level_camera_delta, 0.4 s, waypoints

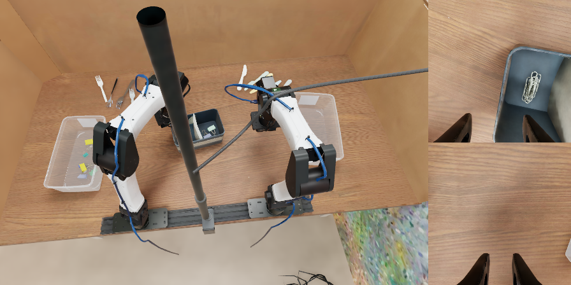R 164 801 474, -1 99 16, 100 0 10, 19. L -187 806 504, -16 98 12, 90 9 42, 40. Camera 965, -2 89 46, 100 2 0

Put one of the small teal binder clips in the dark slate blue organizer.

R500500500500500500501 L380502477506488502499
